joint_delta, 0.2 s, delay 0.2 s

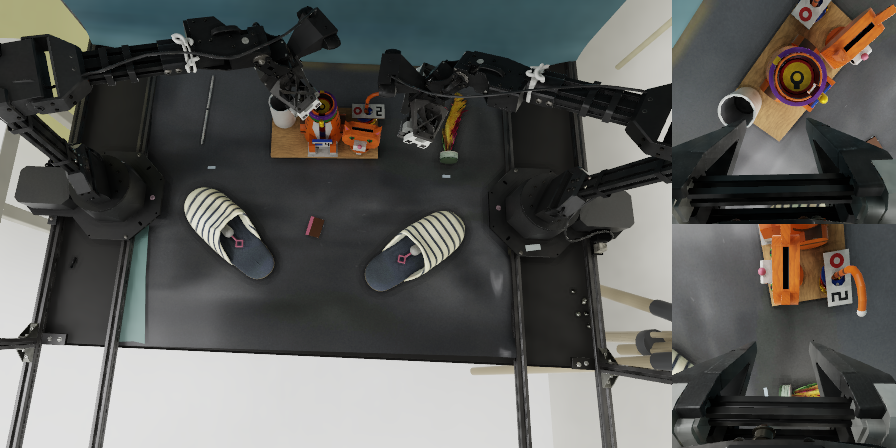R joints -28 -12 32 10 52 -26, 139 -152 153, 3 34 -94, 99 -13 -2, 49. L joints 21 6 6 7 63 -22, 174 63 182, 18 -21 -96, -76 -65 -1, 55. Camera -269 -23 943, 23 0 -97, 4 -100 1

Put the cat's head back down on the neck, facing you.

R519600403495483514501 L495418633545449386499
